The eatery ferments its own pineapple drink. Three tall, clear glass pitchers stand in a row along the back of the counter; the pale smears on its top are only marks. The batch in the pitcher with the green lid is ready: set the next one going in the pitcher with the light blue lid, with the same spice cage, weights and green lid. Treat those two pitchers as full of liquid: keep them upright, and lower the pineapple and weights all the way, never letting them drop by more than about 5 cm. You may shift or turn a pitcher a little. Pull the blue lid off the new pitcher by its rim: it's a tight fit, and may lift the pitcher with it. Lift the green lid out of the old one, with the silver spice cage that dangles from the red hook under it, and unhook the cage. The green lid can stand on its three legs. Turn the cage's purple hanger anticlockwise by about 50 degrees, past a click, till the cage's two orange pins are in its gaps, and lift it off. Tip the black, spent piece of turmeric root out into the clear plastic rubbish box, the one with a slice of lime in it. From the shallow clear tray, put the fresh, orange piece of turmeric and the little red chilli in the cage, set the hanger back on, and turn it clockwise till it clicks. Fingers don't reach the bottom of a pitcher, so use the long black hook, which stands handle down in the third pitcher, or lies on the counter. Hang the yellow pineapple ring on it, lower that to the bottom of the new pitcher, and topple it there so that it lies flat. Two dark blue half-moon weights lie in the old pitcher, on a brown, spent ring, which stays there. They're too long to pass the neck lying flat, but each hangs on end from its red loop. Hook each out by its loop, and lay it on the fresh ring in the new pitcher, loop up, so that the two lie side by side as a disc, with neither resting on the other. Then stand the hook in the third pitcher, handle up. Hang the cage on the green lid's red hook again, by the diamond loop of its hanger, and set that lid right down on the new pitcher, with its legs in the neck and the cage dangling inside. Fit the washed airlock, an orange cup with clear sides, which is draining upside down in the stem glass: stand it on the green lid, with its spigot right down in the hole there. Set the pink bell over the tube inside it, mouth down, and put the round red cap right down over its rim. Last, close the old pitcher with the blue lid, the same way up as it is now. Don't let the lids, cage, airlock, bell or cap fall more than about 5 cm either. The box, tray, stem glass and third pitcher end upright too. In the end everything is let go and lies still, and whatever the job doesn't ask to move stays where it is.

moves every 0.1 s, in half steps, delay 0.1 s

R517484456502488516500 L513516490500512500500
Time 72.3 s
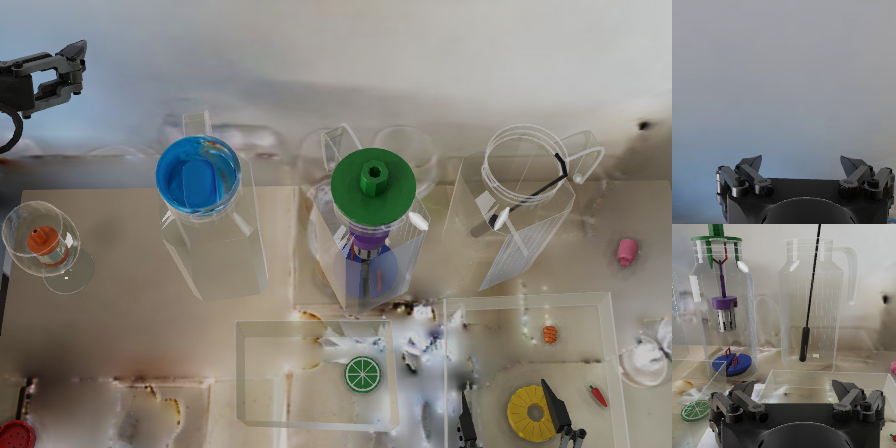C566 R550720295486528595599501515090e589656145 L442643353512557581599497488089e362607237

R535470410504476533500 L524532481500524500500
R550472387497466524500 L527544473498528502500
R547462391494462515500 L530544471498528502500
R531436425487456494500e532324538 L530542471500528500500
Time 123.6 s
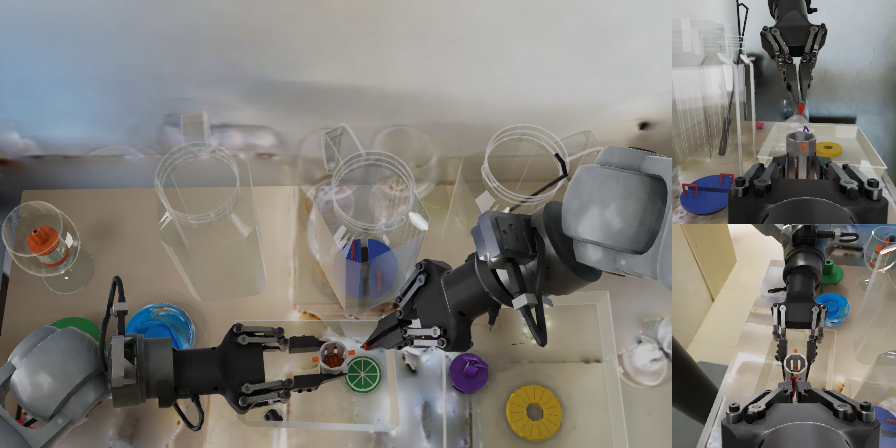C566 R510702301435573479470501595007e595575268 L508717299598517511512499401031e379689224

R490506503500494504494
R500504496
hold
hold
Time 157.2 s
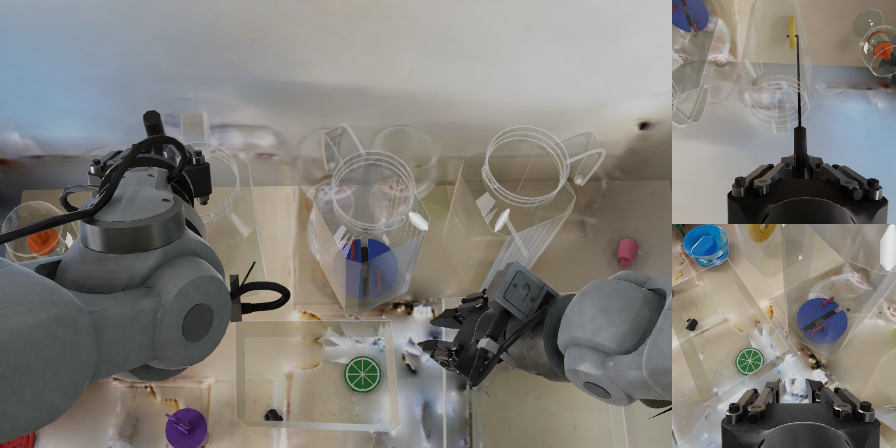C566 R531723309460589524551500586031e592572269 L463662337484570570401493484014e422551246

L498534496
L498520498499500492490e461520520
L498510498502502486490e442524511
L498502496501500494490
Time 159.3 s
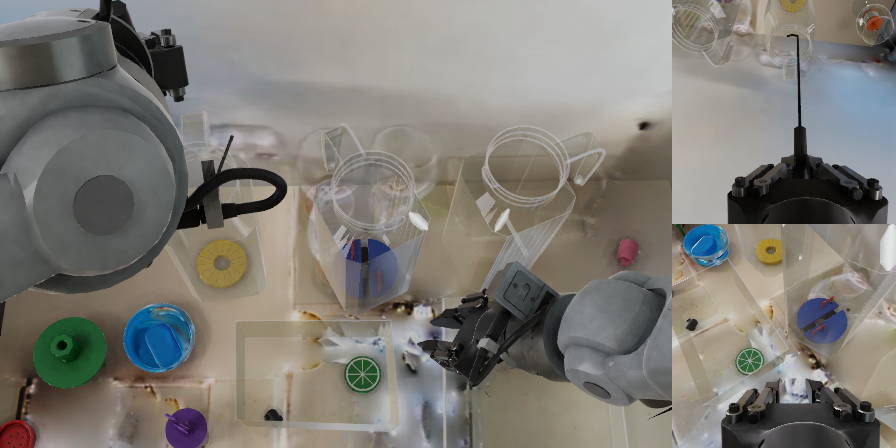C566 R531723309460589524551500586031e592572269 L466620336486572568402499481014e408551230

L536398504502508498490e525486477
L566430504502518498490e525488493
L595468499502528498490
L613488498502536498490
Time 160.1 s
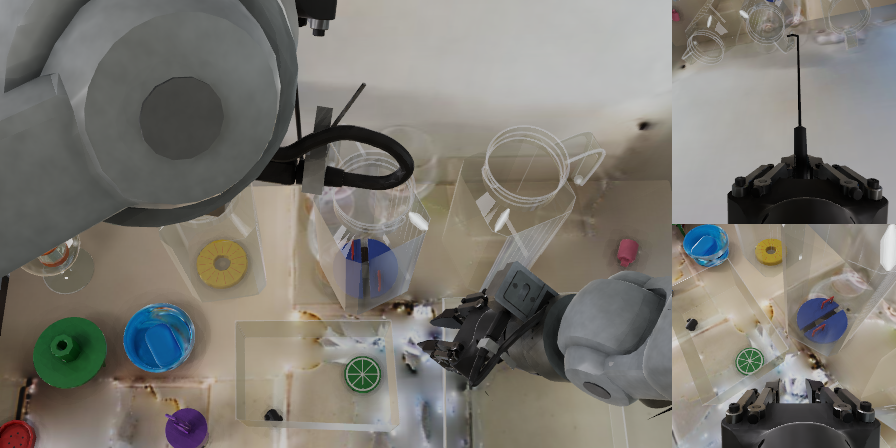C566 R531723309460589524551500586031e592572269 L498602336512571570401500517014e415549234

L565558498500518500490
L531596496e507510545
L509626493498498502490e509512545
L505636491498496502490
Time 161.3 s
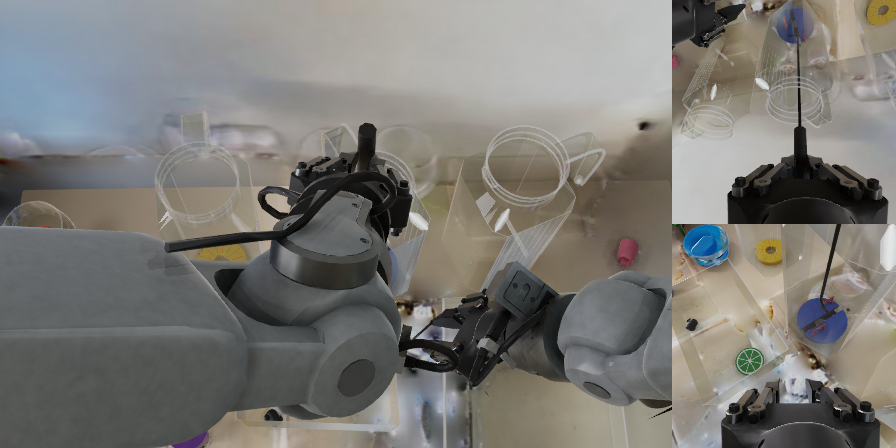C566 R531723309460589524551500586031e592572269 L510660332513571570402500519014e430556261

hold
hold
hold
hold
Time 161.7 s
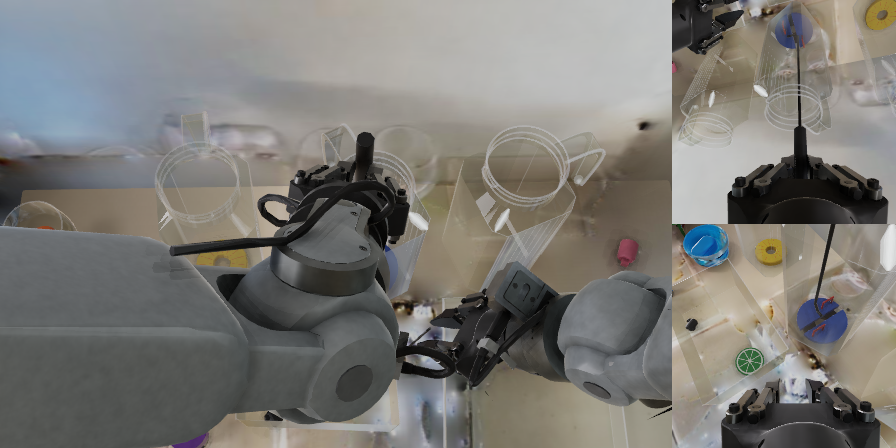C566 R531723309460589524551500586031e592572269 L510660332513570570402500519014e430557263

L500522496
L500544496
L497548494e505530545
L497536496498498502490e492536547
L511520493
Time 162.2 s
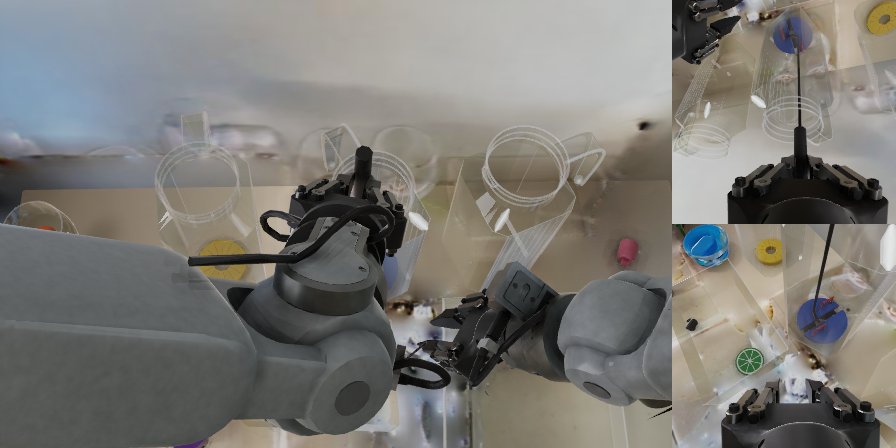C566 R531723309460589524551500586031e592572269 L510666332513570570402500518014e432560268

L521508494
L523498497e503520527
L523498497e498528532
L515488496
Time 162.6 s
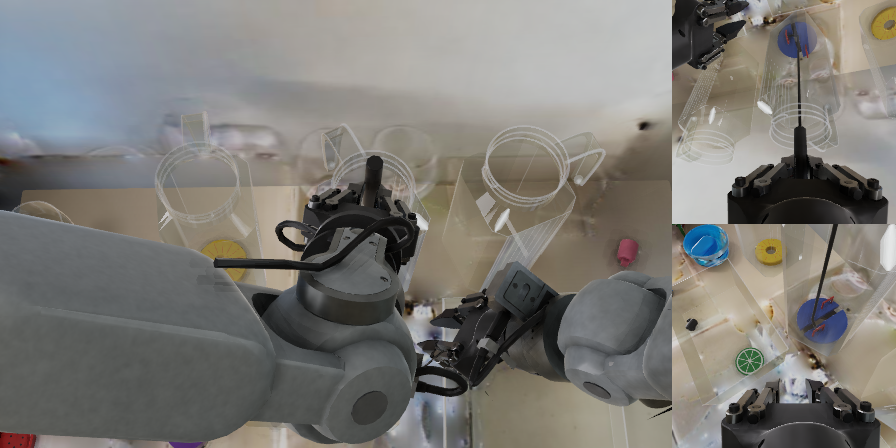C566 R531723309460589524551500586031e592572269 L513668330512571570402500518014e432564273

L504474497
L498460504
L499452510e468506498
L496448520e464510502
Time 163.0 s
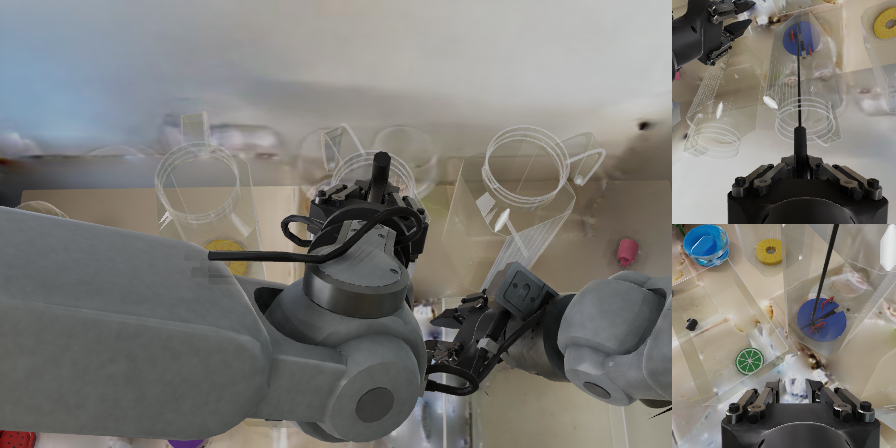C566 R531723309460589524551500586031e592572269 L513661330512571570402499518014e428565273

L497450524500498498490
L493448523
L491442523
L488438517
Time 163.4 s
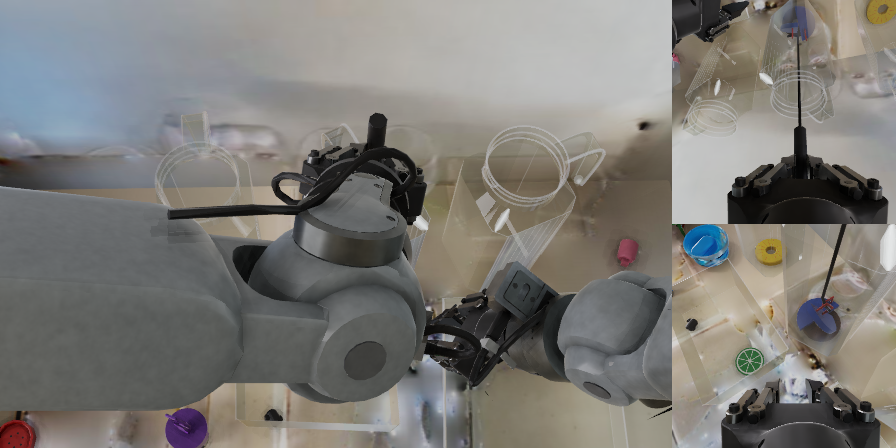C566 R531723309460589524551500586031e592572269 L512653334512571569402500517015e423566272

L487436508e470496482
L493458505e481500492
L500484502
hold
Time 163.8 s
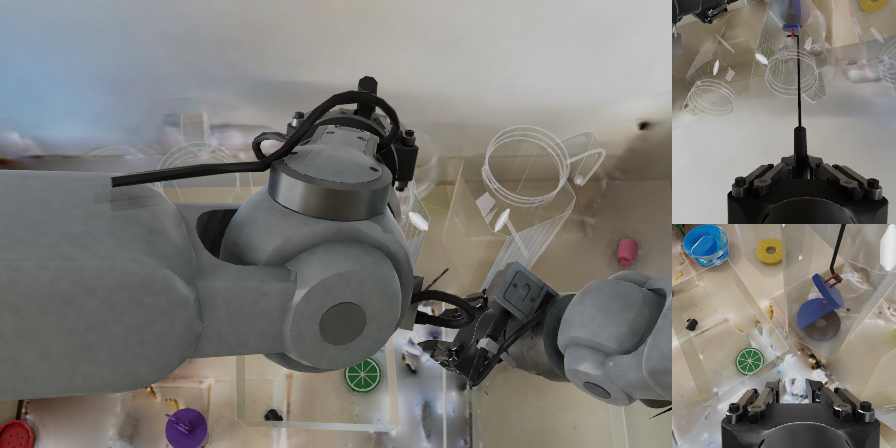C566 R531723309460589524551500586031e592572269 L510644335512571570401500517015e418565269

hold
hold
hold
hold
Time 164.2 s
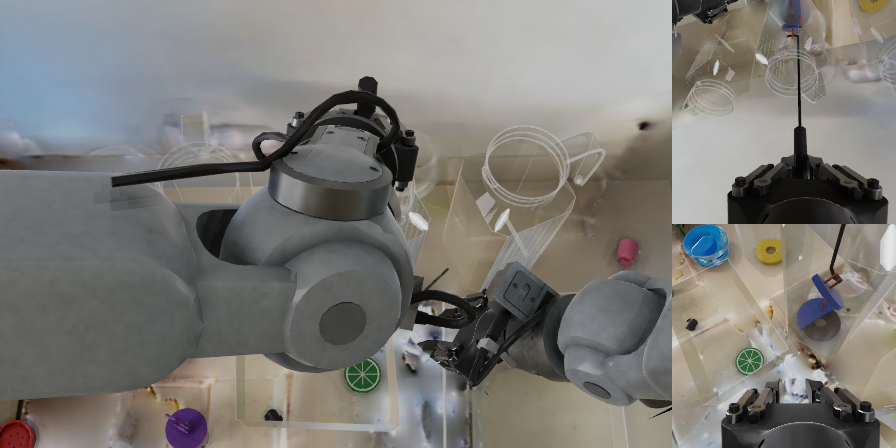C566 R531723309460589524551500586031e592572269 L510644335512571570401500517015e418565269

hold
hold
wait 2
L500486502
L500472502
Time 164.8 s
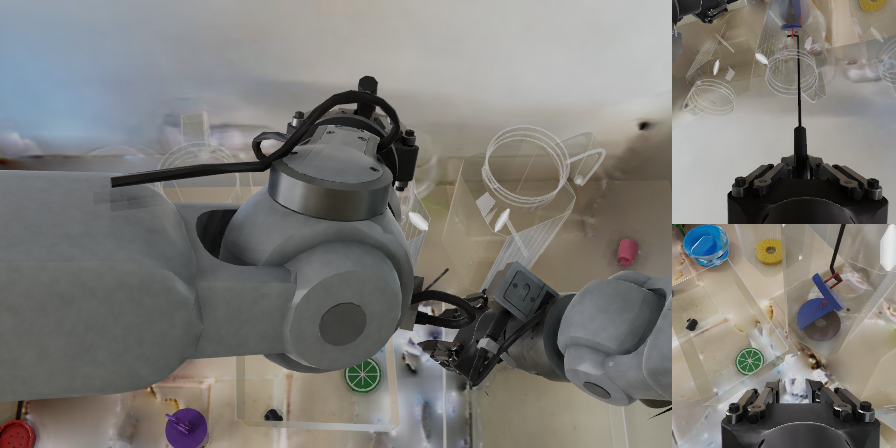C566 R531723309460589524551500586031e592572269 L510644335512571569401500517015e418564268

L502446504
L502430502
L502402504
L502388504500502498490
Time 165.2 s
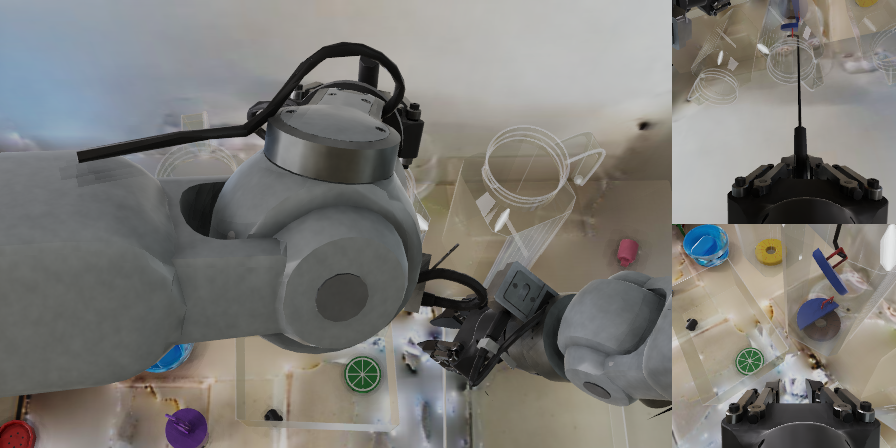C566 R531723309460589524551500586031e592572269 L510633335512571569402499517015e416563265

L501376506
L501376506502502496490
L501376506e504468448
L497378506502502498490e511466445
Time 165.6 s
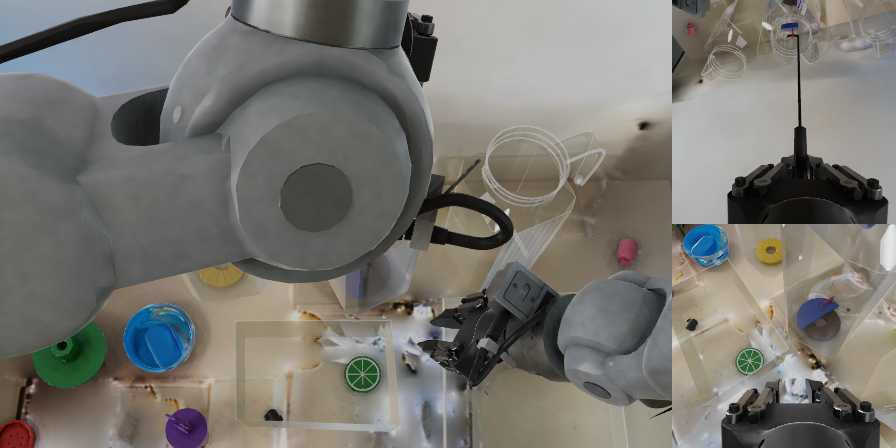C566 R531723309460589524551500586031e592572269 L510610335514572568402500520015e414559258

L481394508
L467414510
L447440508500500498490
L435454506e454504464
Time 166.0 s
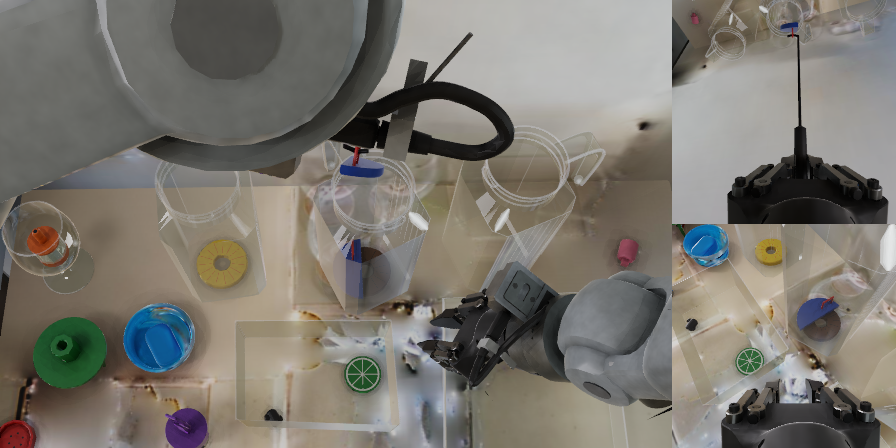C566 R531723309460589524551500586031e592572269 L504590336515571569402499521015e411556249

L414480508e436514460
L402498508
L392512509
L397514506
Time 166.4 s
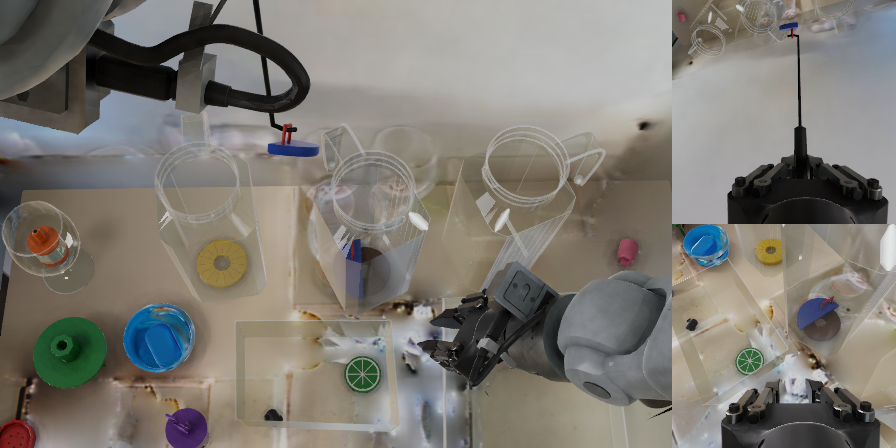C566 R531723309460589524551500586031e592572269 L487587337515571569402500521015e401560244

L411512503
L425510503e449532472
L445508501e465522476
L459506503
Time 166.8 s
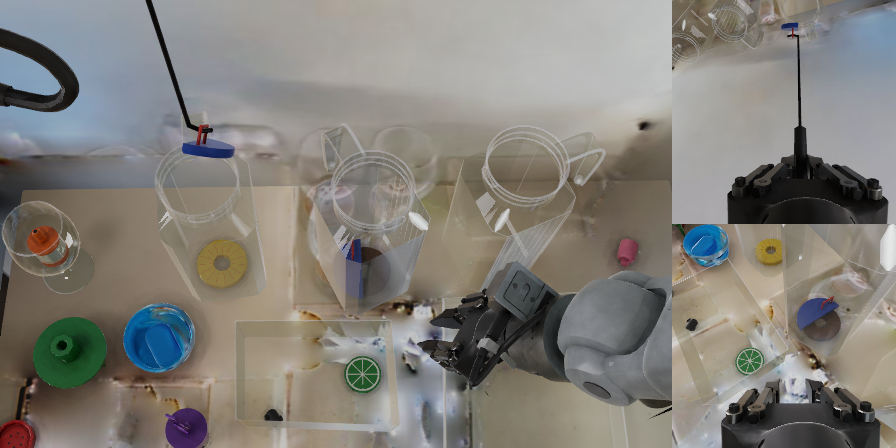C566 R531723309460589524551500586031e592572269 L469588338515571569402500521015e388567240

L482506502
L496506502
L502506500
L500504500
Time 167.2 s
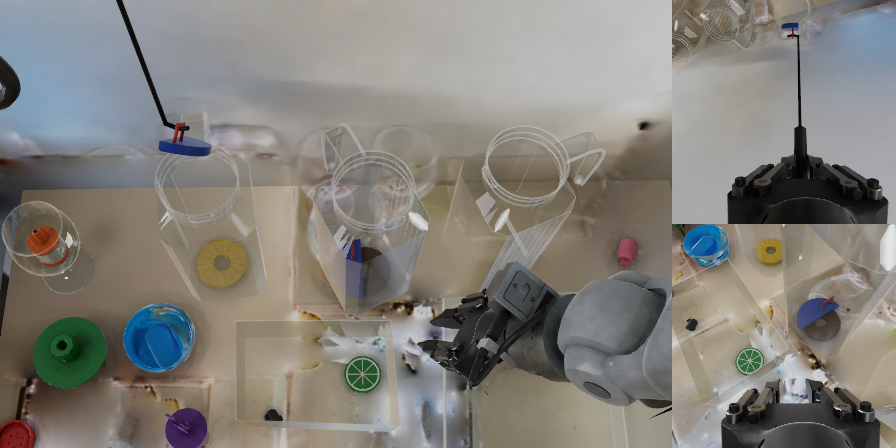C566 R531723309460589524551500586031e592572269 L466588338515571569402500521015e385570240

L500504500e499498492
L502504500e501496490
L500504500
hold
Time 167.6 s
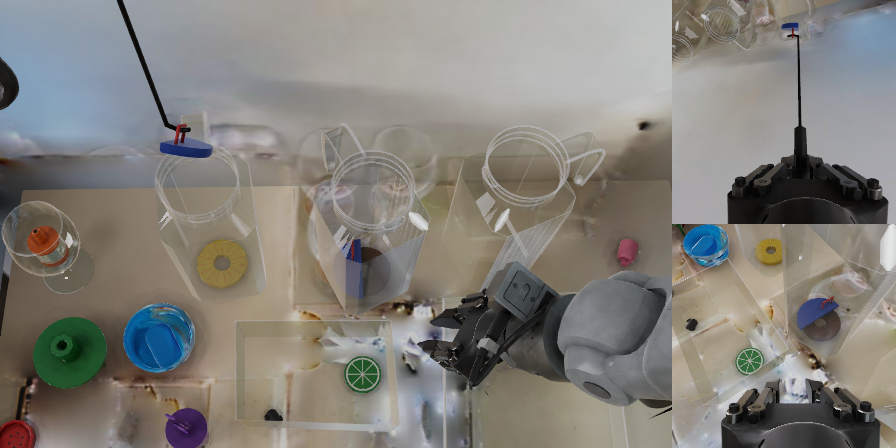C566 R531723309460589524551500586031e592572269 L466588338515571569402500521015e385570240

hold
L500506500e499496492
L500506500e501496490
hold
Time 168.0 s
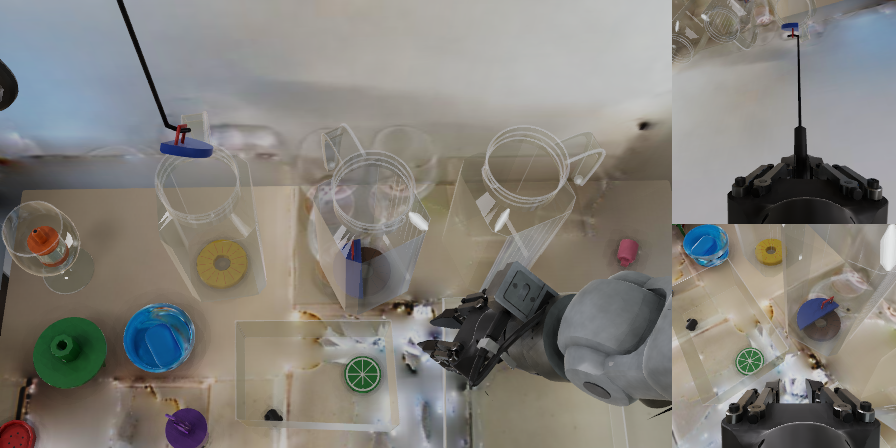C566 R531723309460589524551500586031e592572269 L466589338515571569402500521015e385570240

hold
hold
L502504500
hold
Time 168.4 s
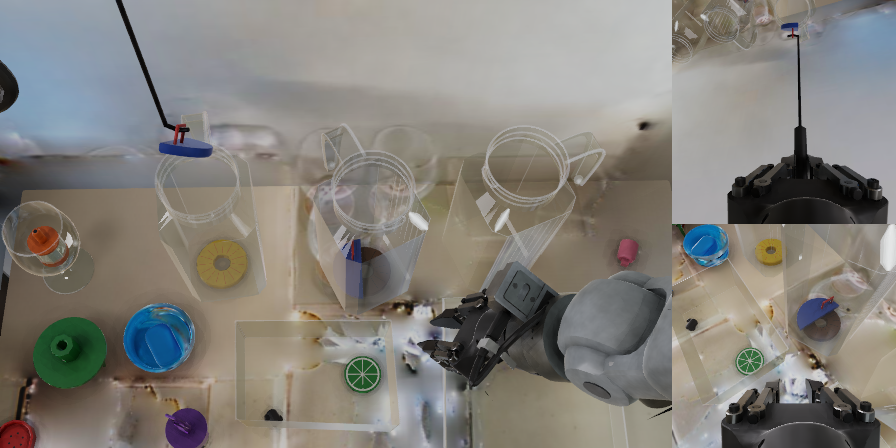C566 R531723309460589524551500586031e592572269 L466588338515571569402500521015e384570240

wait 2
L498522502
L496540503500502498490
L496556502
L498560498
L502566496
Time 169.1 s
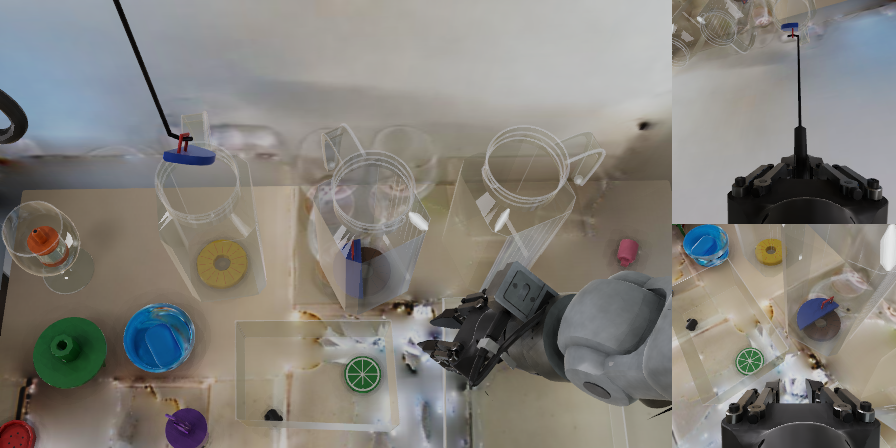C566 R531723309460589524551500586031e592572269 L466597339516570570402501521015e381575242

L500572500
L500590500498512500490
L502602500498520500490e460554501
L500610498496522502490e458560499
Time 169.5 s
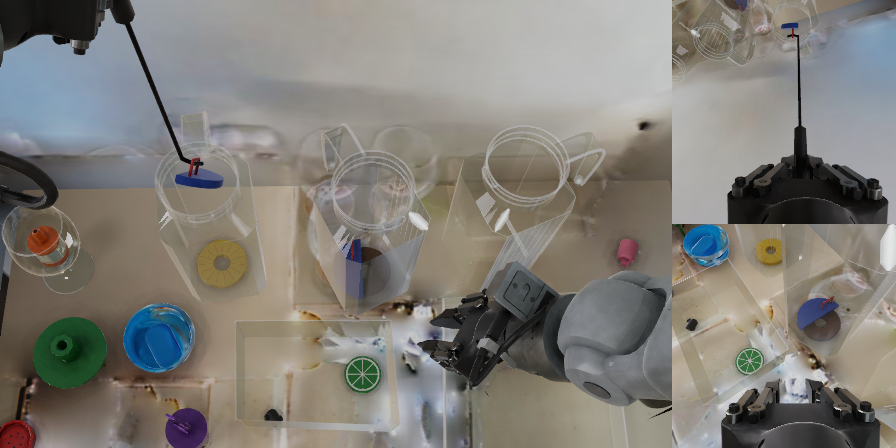C566 R531723309460589524551500586031e592572269 L466610339520569569404501527015e376582243

L500612496498524502490
L506608497498524500490
L513604495496522500490
L522590499496518500490e491524505
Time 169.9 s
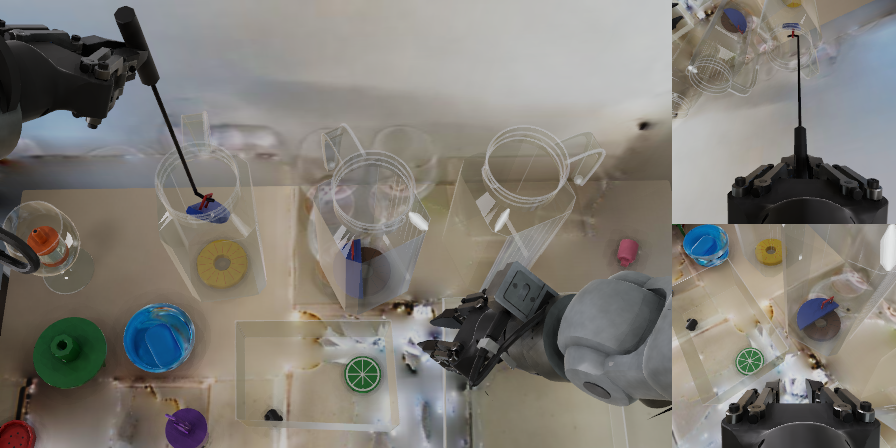C566 R531723309460589524551500586031e592572269 L466631340530570565409500542015e369594244

L526584501498516500490e499508506
L522572501498514502490
L518568498496510500490
L512554497
